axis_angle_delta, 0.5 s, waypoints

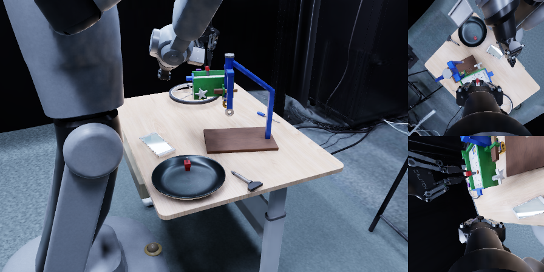R 266 184 231, 8 83 -56, -33 -51 -80, 0. L 407 131 257, 7 -3 -100, -73 67 -7, 13. Camera -24 -905 628, 33 81 -49, 93 -38 -1

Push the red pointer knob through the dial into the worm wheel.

right position: -0.1 0.0 0.1; rotation: 0.85 -0.19 -0.49 0.2
left position: 0.6 0.4 -0.8; rotation: 0.18 0.45 0.87 5.5; gripper: 0.0
